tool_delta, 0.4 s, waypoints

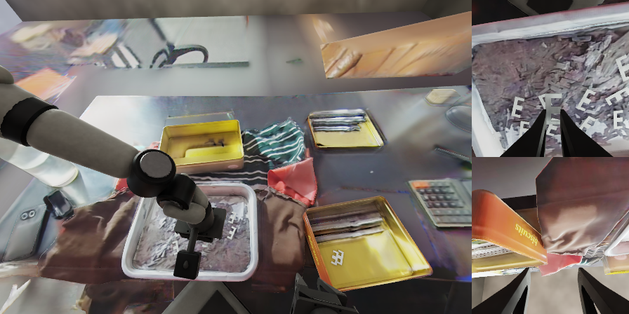R 142 487 18, 8 74 66, -98 -6 19, 43. L -88 496 115, -1 99 -14, -99 1 15, 12. Base. Camera 590, -2 81 58, 100 3 0

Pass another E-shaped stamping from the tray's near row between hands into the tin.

R449637450484453481501 L503451421502515483497 B500500500
